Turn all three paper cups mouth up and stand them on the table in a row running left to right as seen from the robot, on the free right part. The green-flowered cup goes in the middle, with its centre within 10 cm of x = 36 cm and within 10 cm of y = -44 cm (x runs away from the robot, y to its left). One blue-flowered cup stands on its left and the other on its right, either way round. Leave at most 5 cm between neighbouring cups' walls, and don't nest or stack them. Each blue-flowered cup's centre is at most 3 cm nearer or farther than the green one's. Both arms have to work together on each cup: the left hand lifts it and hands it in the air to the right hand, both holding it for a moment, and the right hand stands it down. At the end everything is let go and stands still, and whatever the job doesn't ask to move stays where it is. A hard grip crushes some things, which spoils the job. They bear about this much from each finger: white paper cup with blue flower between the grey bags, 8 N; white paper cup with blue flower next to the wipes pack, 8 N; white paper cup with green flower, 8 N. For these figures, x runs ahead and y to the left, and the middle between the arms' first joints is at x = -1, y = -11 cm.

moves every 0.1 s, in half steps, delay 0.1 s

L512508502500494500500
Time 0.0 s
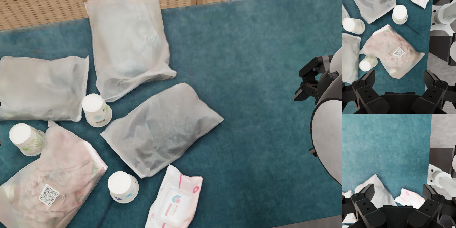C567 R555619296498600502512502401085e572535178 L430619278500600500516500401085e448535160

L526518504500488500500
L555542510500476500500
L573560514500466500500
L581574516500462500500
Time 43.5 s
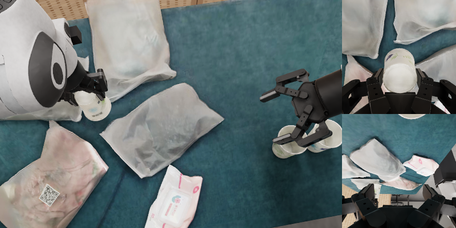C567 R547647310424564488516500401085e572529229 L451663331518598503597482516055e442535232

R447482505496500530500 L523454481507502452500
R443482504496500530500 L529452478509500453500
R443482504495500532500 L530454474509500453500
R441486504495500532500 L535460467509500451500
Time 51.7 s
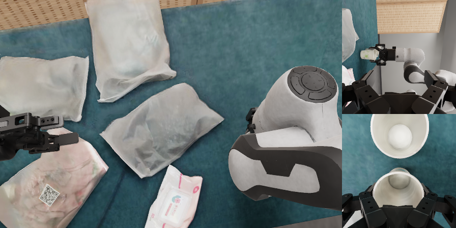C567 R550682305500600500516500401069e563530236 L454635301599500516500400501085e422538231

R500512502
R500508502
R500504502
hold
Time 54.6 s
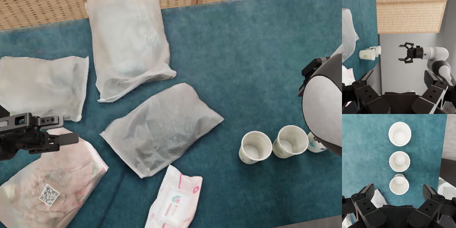C567 R566637307500600500516500401085e569529197 L454635301599500516500400501085e422538231

hold
hold
hold
hold
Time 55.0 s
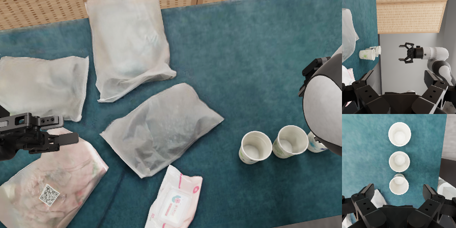C567 R567637307500600500516500401085e569529196 L454635301599500516500400501085e422538231

hold
hold
hold
hold
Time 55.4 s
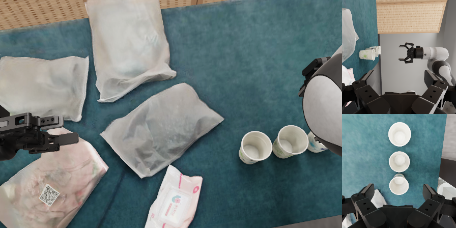C567 R567637307500600500516500401085e569529196 L454635301599500516500400501085e422538231

done
